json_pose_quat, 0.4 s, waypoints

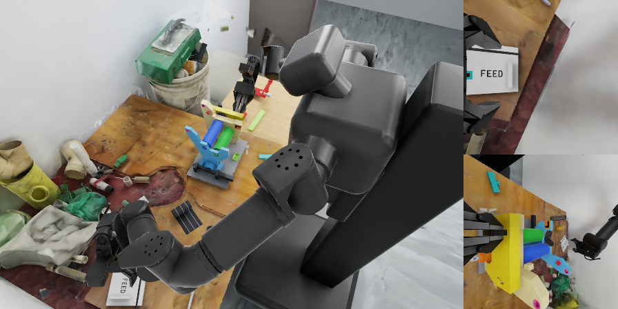R 340 -212 160, -7 87 -49, 100 7 0, 10. L 397 531 84, -17 48 -86, 89 44 7, 85. Camera -1 540 1028, 25 -52 -82, -90 -44 0
{"right": {"position": [0.340, -0.212, 0.160], "rotation": [0.370, -0.588, -0.633, -0.342], "gripper": 0.010}, "left": {"position": [0.397, 0.531, 0.084], "rotation": [0.203, -0.502, -0.825, -0.165], "gripper": 0.085}}

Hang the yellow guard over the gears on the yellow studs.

{"right": {"position": [0.340, -0.209, 0.158], "gripper": 0.000}, "left": {"rotation": [0.203, -0.502, -0.824, -0.165], "gripper": 0.084}}
